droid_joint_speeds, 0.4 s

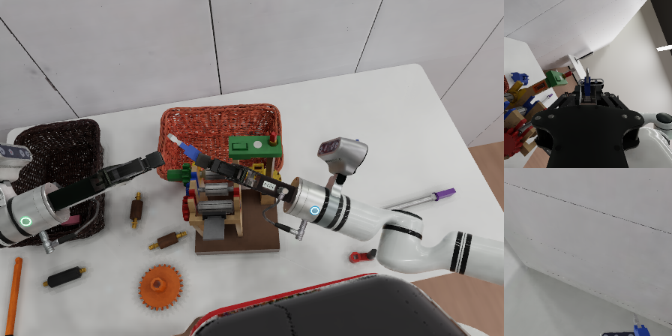R joints 20 99 -143 -84 -157 41 -98, 353 56 352, 45 85 28, 46 4 -89, 9. L joints -20 -89 92 56 -142 -87 36, 363 127 363, 22 -97 6, -45 -5 89, 20. Camera 112 38 792, 44 -10 -89, -21 -98 0

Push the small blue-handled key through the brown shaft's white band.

[0.00, 0.00, 0.00, 0.00, 0.00, 0.00, 0.00, 1.00, 0.00, 0.04, -0.02, -0.11, -0.02, -0.12, 0.04, 0.67]
